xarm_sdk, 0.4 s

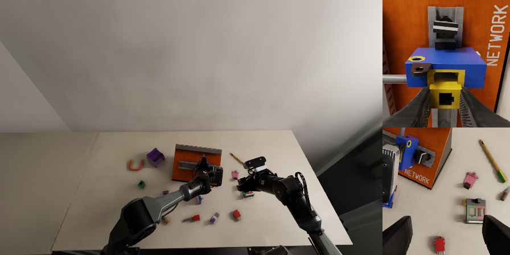R 252 -219 273, 51 17 -84, 31 -95 0, 71. L 362 -44 137, 66 -7 -75, -74 11 -66, 30. Camera -52 34 926, 67 -2 -74, -1 -100 2
right.set_servo_cartesian([252.2, -218.5, 273.2, -179.7, -32.7, 17.7])
right.set_gripper_position(607)
left.set_servo_cartesian([361.7, -44.1, 137.2, -138.6, 1.2, -97.4])
left.set_gripper_position(251)

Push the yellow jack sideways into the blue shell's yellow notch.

right.set_servo_cartesian([252.2, -218.6, 273.1, -179.7, -32.8, 17.6])
right.set_gripper_position(601)
left.set_servo_cartesian([359.8, -57.6, 137.6, -138.7, 1.4, -97.5])
left.set_gripper_position(0)
